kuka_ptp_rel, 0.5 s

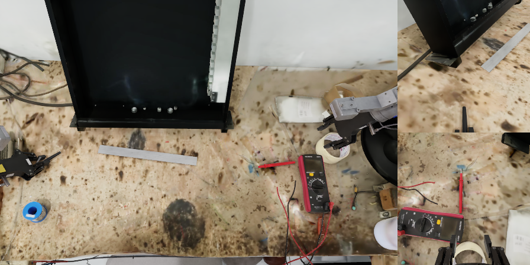R joints 102 49 -148 -40 61 -36 79, 459 -432 152, -5 40 -91, 99 13 1, 44. L joints 0 45 1 -73 -10 6 -63, 435 346 14, 45 -58 -67, -79 -61 -1, 14. Camera 137 -17 860, 42 -9 -90, -3 -100 9

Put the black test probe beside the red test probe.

R: GRIP(44.8)
L: PTP_REL {A1 -0.31, A2 1.23, A3 1.56, A4 -0.08, A5 -1.58, A6 0.38, A7 0.88}
L: GRIP(0.0)
